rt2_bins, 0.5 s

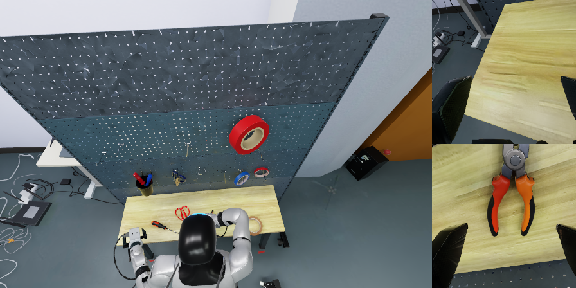R 264 -29 69, 25 -8 -97, 28 96 -1, 81. L 205 405 88, 75 46 -48, 34 -89 -31, 82. Camera -91 -58 1198, 63 0 -77, -1 -100 -1

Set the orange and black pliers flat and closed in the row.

0 128 127 120 128 128 128 0 128 128 128 128 128 128 0
